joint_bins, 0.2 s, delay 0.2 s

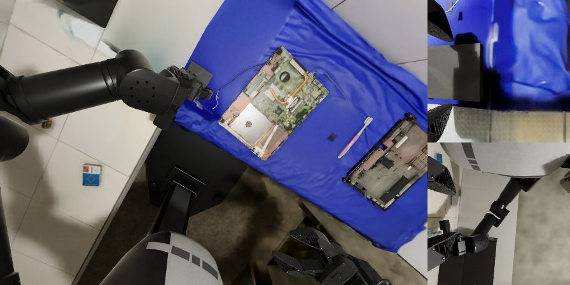R joints 24 -38 -18 -125 -47 3 84, 248 -145 367, -6 100 6, 100 5 8, 59. L joints -56 50 -80 -89 -58 -37 -54, 434 228 7, 18 0 -98, 0 100 0, 92. Camera 433 153 709, -21 -14 -97, 54 -84 0

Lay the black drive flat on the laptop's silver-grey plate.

128 128 128 128 128 128 128 165 128 127 128 129 127 128 129 255
